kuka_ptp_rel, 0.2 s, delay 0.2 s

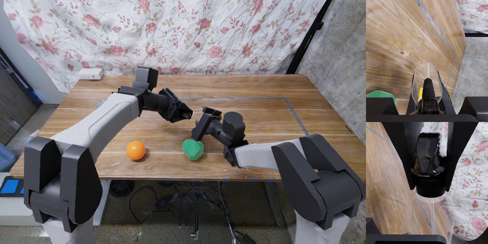R joints 18 117 61 51 -21 -53, 533 -47 124, 77 63 -7, 44 -44 78, 56. L joints -14 115 102 -31 28 -62, 475 11 189, 50 -62 -61, 33 -51 79, 29. Camera 19 23 632, 68 1 -73, 0 -100 -1

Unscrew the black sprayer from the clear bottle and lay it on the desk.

R: PTP_REL {A1 0.03, A2 -0.08, A3 -0.11, A4 0.04, A5 0.07, A6 -0.14}
R: GRIP(34.9)
L: PTP_REL {A1 0.03, A2 -1.30, A3 -3.20, A4 2.01, A5 0.00, A6 -10.77}
L: GRIP(5.9)
